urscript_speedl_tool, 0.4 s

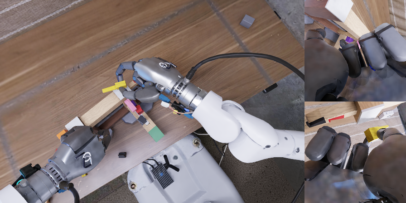R -89 506 155, -86 49 -14, 16 0 -99, 12, tips -20 -152 231, -15 -167 230, -4 -138 138, 19 -142 130, 32 -145 124. L -166 545 12, -30 85 42, 75 -6 66, 36, tips -50 145 229, -48 187 230, -18 138 131, 4 142 127, 22 144 123. Camera 768, 0 98 21, 100 0 0

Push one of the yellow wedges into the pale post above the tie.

speedl(in_tool([0.006, -0.025, -0.001, -0.17, 0.03, 0.02]), a=5) # right
rq_move(255) # right
set_thumb([0.000, 0.000, 0.000]) # right
set_index([0.000, 0.000, 0.000]) # right
set_middle([0.000, 0.000, 0.000]) # right
set_ring([0.000, 0.000, 0.000]) # right
set_little([0.000, 0.000, 0.000]) # right
speedl(in_tool([-0.013, 0.033, -0.002, 0.02, -0.04, -0.04]), a=5) # left
rq_move(153) # left
set_thumb([0.000, 0.000, 0.000]) # left
set_index([0.000, 0.000, 0.000]) # left
set_middle([0.000, 0.000, 0.000]) # left
set_ring([0.000, 0.000, 0.000]) # left
set_little([0.000, 0.000, 0.000]) # left
